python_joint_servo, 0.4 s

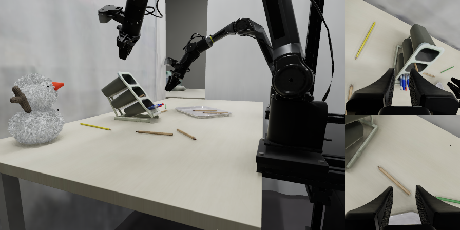R joints -2 118 -87 34 39 -62, 501 -217 120, 45 36 -81, 62 -78 0, 34. L joints -10 110 -98 -19 49 -20, 489 156 255, 53 -34 -78, 18 -85 50, 23. Camera 43 771 181, 40 -90 -18, -91 -40 0
right.servo_j([-0.035, 2.064, -1.520, 0.589, 0.688, -1.087])
right.gripper.move(0.034)
left.servo_j([-0.171, 1.924, -1.705, -0.338, 0.847, -0.345])
left.gripper.move(0.023)

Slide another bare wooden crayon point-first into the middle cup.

right.servo_j([-0.100, 2.223, -1.656, 0.763, 0.856, -1.473])
left.servo_j([-0.131, 1.844, -1.652, -0.296, 0.785, -0.280])
left.gripper.move(0.024)
